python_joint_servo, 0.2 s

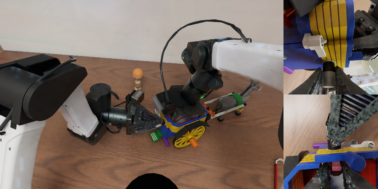R joints 19 112 87 -62 -22 -102, 335 -72 112, -7 36 -93, 87 49 12, 15. L joints -17 126 43 74 72 -74, 317 -25 104, -1 -100 -5, -14 -5 99, 15. Camera -25 2 567, 70 4 -71, 9 -100 3
right.servo_j([0.330, 1.948, 1.514, -1.089, -0.386, -1.778])
right.gripper.move(0.015)
left.servo_j([-0.305, 2.193, 0.749, 1.299, 1.249, -1.293])
left.gripper.move(0.015)

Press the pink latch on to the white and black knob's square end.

right.servo_j([0.330, 1.948, 1.514, -1.088, -0.388, -1.778])
right.gripper.move(0.030)
left.servo_j([-0.301, 2.210, 0.753, 1.340, 1.255, -1.344])
left.gripper.move(0.009)
